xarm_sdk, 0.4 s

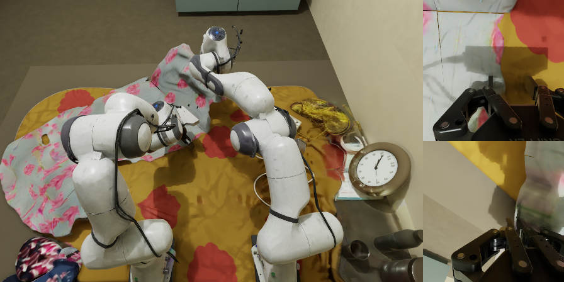R 851 22 204, 39 16 -91, -64 76 -14, 9. L 520 108 19, 5 -30 -95, -78 -61 15, 55. Camera -102 13 1099, 50 -2 -86, -3 -100 0
right.set_servo_cartesian([851.1, 21.5, 204.0, -171.5, 23.5, -136.4])
right.set_gripper_position(90)
left.set_servo_cartesian([519.6, 107.9, 19.1, 171.1, -15.1, -49.8])
left.set_gripper_position(533)

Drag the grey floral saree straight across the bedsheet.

right.set_servo_cartesian([850.4, 22.0, 205.0, -171.6, 23.5, -136.5])
right.set_gripper_position(4)
left.set_servo_cartesian([517.8, 108.1, 15.5, 171.0, -15.0, -50.0])
left.set_gripper_position(144)
